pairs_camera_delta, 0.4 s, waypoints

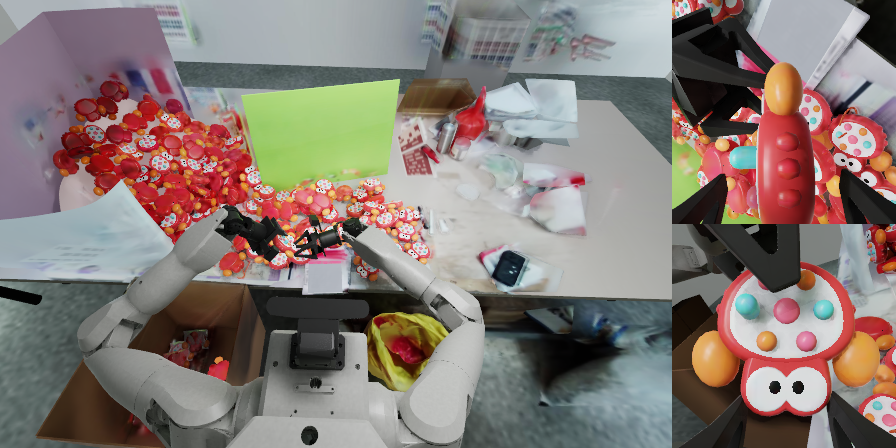R -138 90 1108, -94 32 -12, -27 -47 84, 50. L -193 58 1065, 49 33 81, -70 70 15, 68. Camera 1097, 2 -63 -78

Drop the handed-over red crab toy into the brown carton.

R: grip=-14 | L: position x=+1 y=+0 z=+2 rotation rx=-0.3 ry=+0.2 rz=-0.2 grip=-2
